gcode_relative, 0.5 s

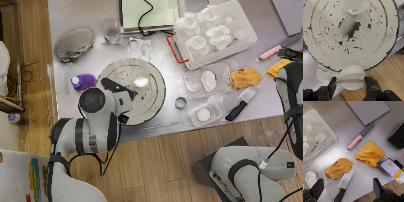R 234 -624 351, 24 -24 -94, -71 -71 0, 89. L 387 26 229, 6 -7 -100, -83 -55 -1, 56. Camera 143 -4 1302, 20 -11 -97, -47 -88 0

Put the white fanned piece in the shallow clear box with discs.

T1 G91 G1 X0.0 Y0.0 Z0.0 A0.0 B0.0 C0.0 S89.6
T2 G91 G1 X-13.6 Y-58.5 Z0.2 A-0.4 B-0.4 C4.1 S54.2
